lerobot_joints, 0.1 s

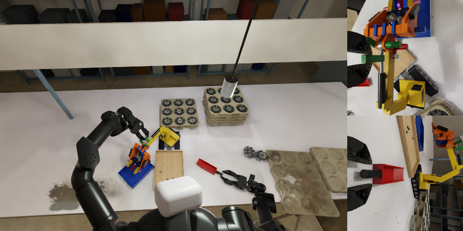R joints 4 -44 6 -55 -39 -33 72, 387 -364 30, 55 79 -25, 82 -57 0, 38. L joints -121 34 -130 -63 -138 29 74, 550 171 313, -4 -33 -94, 70 -68 21, 16. Camera -57 16 1258, 64 -3 -77, -5 -100 0
{"right_j1.pos": 3.8, "right_j2.pos": -43.5, "right_j3.pos": 6.0, "right_j4.pos": -54.7, "right_j5.pos": -39.2, "right_j6.pos": -33.1, "right_j7.pos": 71.5, "right_grip.pos": 41, "left_j1.pos": -120.7, "left_j2.pos": 34.4, "left_j3.pos": -130.1, "left_j4.pos": -63.2, "left_j5.pos": -137.7, "left_j6.pos": 29.2, "left_j7.pos": 73.8, "left_grip.pos": 17}

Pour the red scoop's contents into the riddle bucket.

{"right_j1.pos": 3.8, "right_j2.pos": -43.5, "right_j3.pos": 6.0, "right_j4.pos": -54.7, "right_j5.pos": -39.2, "right_j6.pos": -33.1, "right_j7.pos": 71.5, "right_grip.pos": 41, "left_j1.pos": -121.7, "left_j2.pos": 36.0, "left_j3.pos": -130.8, "left_j4.pos": -65.4, "left_j5.pos": -138.4, "left_j6.pos": 29.1, "left_j7.pos": 73.6, "left_grip.pos": 0}
